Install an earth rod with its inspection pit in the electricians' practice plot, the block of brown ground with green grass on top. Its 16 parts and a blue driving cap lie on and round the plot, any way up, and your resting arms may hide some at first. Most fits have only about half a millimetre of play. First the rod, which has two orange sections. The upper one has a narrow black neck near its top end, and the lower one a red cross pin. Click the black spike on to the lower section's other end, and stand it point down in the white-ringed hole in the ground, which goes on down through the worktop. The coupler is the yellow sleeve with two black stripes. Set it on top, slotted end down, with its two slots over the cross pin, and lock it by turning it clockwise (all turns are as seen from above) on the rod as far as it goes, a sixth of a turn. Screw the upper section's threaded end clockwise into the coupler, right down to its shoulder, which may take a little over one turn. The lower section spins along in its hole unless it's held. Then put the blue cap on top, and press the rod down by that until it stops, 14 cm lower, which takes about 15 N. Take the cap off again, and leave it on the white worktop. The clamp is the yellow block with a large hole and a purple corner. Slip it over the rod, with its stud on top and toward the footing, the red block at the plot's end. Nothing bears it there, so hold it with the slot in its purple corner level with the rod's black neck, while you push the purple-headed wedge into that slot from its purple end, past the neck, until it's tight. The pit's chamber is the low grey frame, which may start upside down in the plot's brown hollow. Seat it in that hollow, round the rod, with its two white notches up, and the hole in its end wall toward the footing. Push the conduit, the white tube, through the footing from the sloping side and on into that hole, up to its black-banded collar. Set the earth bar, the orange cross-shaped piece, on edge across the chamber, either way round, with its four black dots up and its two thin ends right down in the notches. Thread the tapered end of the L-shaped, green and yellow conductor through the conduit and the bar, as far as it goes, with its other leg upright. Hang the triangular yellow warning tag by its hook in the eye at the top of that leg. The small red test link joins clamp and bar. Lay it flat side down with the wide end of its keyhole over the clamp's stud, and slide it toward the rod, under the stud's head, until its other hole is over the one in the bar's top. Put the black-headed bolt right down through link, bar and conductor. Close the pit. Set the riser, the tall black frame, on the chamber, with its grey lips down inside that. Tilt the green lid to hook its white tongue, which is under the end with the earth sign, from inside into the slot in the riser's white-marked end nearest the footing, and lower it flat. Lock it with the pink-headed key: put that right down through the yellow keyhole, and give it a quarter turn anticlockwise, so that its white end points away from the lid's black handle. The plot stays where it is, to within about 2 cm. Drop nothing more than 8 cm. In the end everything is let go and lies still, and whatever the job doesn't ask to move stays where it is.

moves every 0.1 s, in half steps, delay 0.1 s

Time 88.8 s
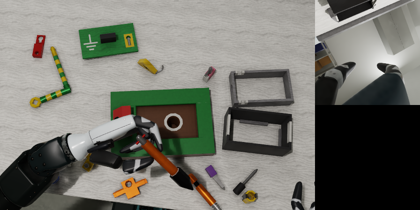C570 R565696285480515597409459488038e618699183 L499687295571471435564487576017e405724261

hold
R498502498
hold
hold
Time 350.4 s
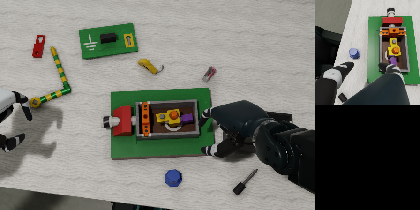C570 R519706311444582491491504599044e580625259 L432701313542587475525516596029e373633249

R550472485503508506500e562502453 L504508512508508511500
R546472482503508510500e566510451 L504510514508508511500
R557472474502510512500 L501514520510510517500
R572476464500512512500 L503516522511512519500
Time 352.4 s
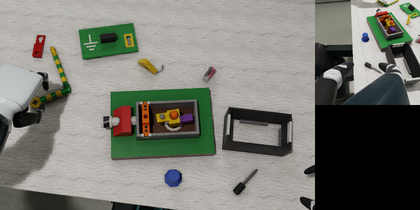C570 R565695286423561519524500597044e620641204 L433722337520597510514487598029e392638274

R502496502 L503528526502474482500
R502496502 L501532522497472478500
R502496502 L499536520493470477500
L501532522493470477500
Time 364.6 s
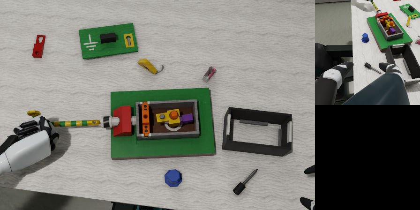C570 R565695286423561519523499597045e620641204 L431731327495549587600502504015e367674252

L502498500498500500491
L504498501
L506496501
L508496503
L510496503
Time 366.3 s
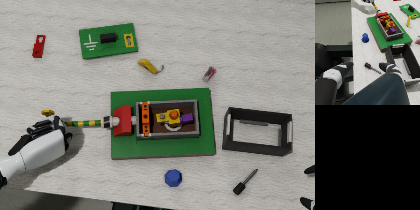C570 R565695286423561519523499597045e620641204 L439731327495550587600503504015e369678254

L516498500
L518498500
L518498500
L518498500
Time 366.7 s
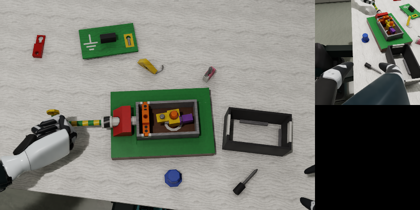C570 R565695286423561519523499597045e620641204 L442731327495550587600503504015e370680254

L518498500
L520498499
L518498500
L518498500
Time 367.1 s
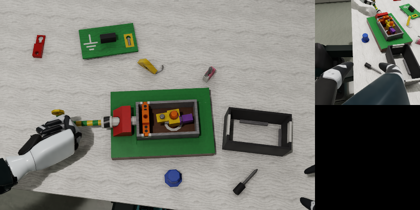C570 R565695286423561519523499597045e620641204 L444731327495550587600503505015e371682256

L518496500
L518498500
L518498500
L520498499
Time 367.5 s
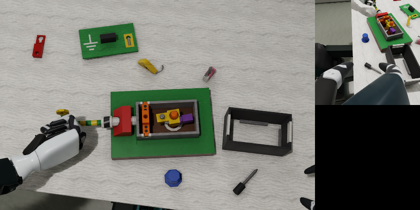C570 R565695286423561519523499597045e620641204 L447731327495549587600503504015e372683257

L518498500
L518498500
L520496499
L518496500
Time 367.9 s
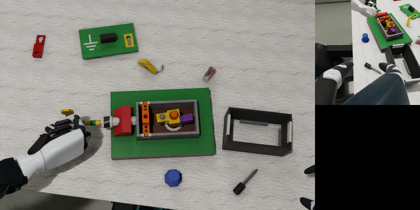C570 R565695286423561519523499597045e620641204 L449731327495549587600503504015e373684258

L518498500
L518498500
L518498500
L518498500
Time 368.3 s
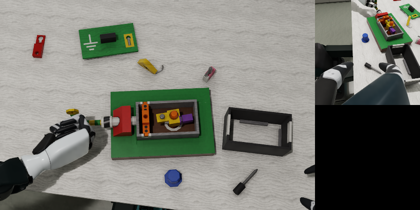C570 R565695286423561519523499597045e620641204 L452731328495549587600504504015e374684260

L518498500
L516498500
L516498500
L518498500
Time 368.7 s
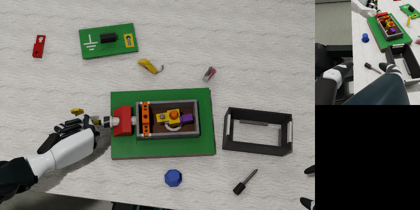C570 R565695286423561519523499597045e620641204 L454731328495549587600504504015e375685261

L516498500
L518498500
L518498500
L518496500
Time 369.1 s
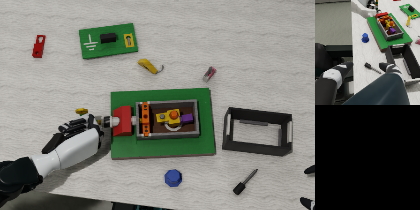C570 R565695286423561519523499597045e620641204 L457731328495549587600504504015e377686263

L516496500
L518496500
L518496500
L500500500500500500491
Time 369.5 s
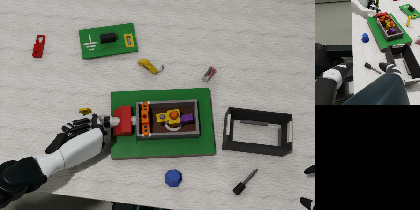C570 R565695286423561519523499597045e620641204 L459731328494549587600504504015e378687264

L500500500
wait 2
L500500498500500498491
L500498498497500494491
L506498499
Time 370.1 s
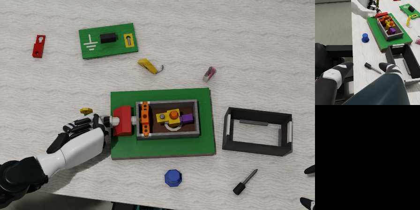C570 R565695286423561519523499597045e620641204 L459731328494550587600503505015e378687264

L514496498
L516496500
L518496500
L516494500
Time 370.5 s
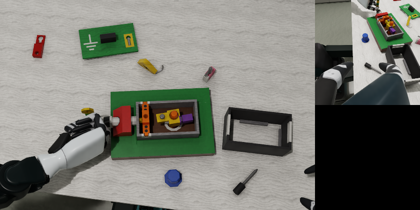C570 R565695286423561519523499597045e620641204 L460731328495550586600502505015e379688265

L516494498
L516494498502502498491
L518492496e508492511
L520492495501504496491e508490513
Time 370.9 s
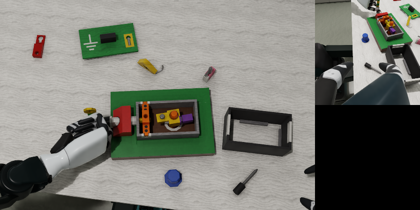C570 R565695286423561519523499597045e620641204 L461731328494550586600503505015e380688265

L500500500500500500491
hold
hold
hold
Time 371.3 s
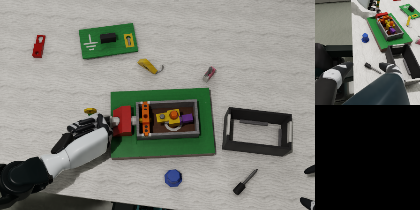C570 R565695286423561519523499597045e620641204 L461731328494550587600503505015e380687266

L500498502500500500526
L498498502502500500526
L498498502502500500516
L498502500500500502505
L498504500
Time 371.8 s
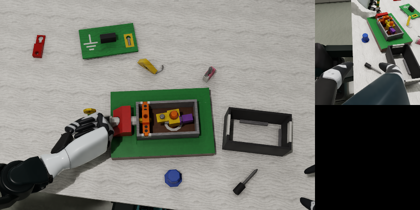C570 R565695286423561519523499597045e620641204 L462731328495549587600502505028e380687266

L498504500
L496502501
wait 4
L501490494500500500508
L502478486500500500508
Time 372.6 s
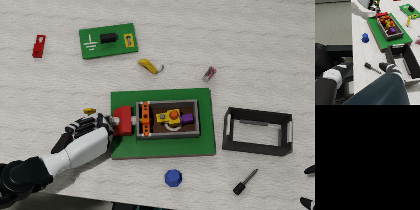C570 R565695286423561519523499597045e620641204 L462731328495549587600502505029e380686266

L503464477500500498505
L499454474
L501446460497500496500
L503442449495502493500
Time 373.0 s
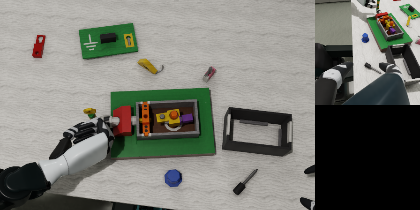C570 R565695286423561519523499597045e620641204 L462725323496550586600502504033e378683265

L512438442488502485500
L514440442481500482500e485456492
L522442457481496478500e496462503
L529446474479494477500
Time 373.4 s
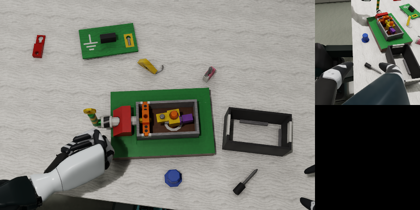C570 R565695286423561519523499597045e620641204 L465715312501560580600492504033e375677264

L534462497477490479500
L539468517479486483500
L543482537478484485500
L543490553478482485500
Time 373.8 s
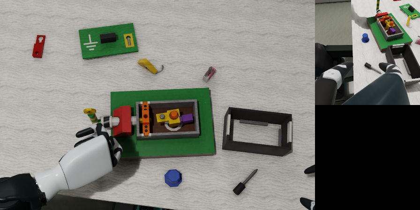C570 R565695286423561519523499597045e620641204 L470710311503573568597482515033e379674268

L539498567480476489500
L538506572481476491500
L529504549487484494500
L523506551487484496500
